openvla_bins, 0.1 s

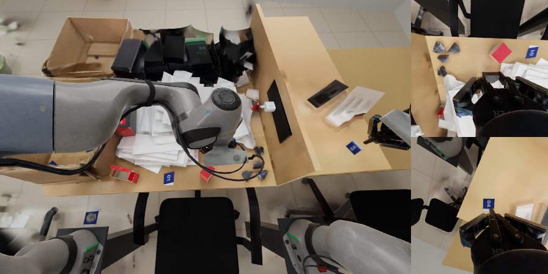R 562 14 575, -2 41 91, -53 -78 33, 0. L 42 65 682, -1 45 90, -99 9 -6, 43. Camera 793, 3 -40 -92

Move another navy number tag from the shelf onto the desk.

128 128 128 128 128 128 0 139 131 132 128 130 132 10
